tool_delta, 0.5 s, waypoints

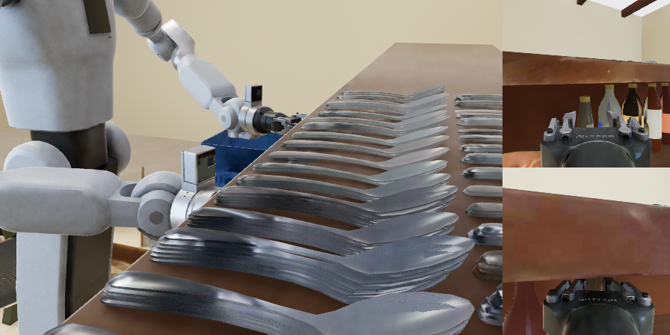R 115 249 492, 81 -6 -58, -58 1 -81, 26. L 153 264 1117, 65 -7 -76, -76 0 -65, 51. Camera 494, 0 31 95, 100 0 0

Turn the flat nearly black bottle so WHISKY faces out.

R502502500541501502474 L500500500500500500501
